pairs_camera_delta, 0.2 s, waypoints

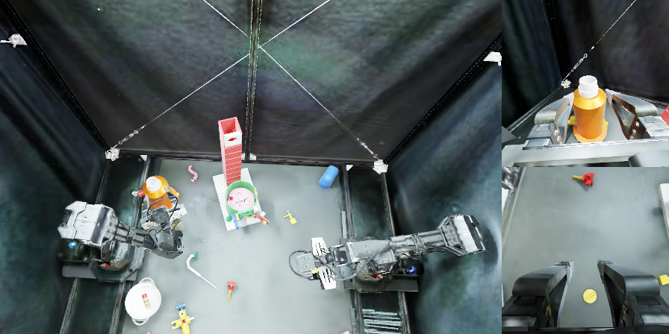R 171 334 1003, -51 46 73, -17 -88 44, 28. L -336 95 1098, -39 -83 40, 92 -34 20, 61. Camera 1226, 4 -44 -90

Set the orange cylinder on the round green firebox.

R: position x=-4 y=+1 z=+3 rotation rx=+0.3 ry=+0.4 rz=+0.0 grip=+2 | L: position x=-3 y=-6 z=+3 rotation rx=-0.1 ry=-0.2 rz=+0.1 grip=-1
